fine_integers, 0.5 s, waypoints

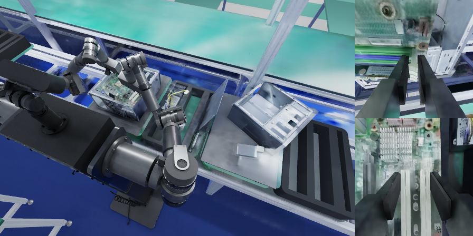R 434 43 352, 26 16 -95, -7 -98 -18, 29. L 508 235 379, 34 12 -93, 5 99 14, 8. Camera -98 -430 1130, 49 19 -85, 37 -93 0
43434,4348,35178,-29402,1428,-3786,2897,50774,23480,37904,989,27940,1852,849

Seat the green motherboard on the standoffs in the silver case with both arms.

43588,5424,35342,-29369,1224,-3696,5036,50833,24537,38055,1002,27948,1999,0
